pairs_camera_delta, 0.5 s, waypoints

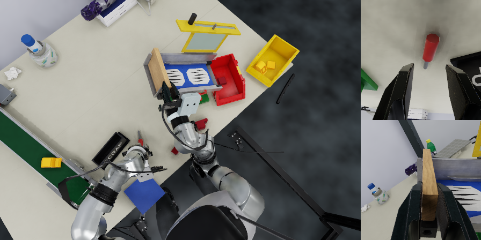R -36 -98 620, -31 -92 24, 84 -15 52, 14. L -139 97 771, -7 -13 99, -95 32 -2, 33. Camera 823, 0 -26 -96

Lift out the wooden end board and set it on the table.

R: position x=+8 y=-11 z=-31 grip=-14 | L: position x=+8 y=-1 z=-19 rotation rx=+0.6 ry=+13.3 rz=-19.7 grip=+1
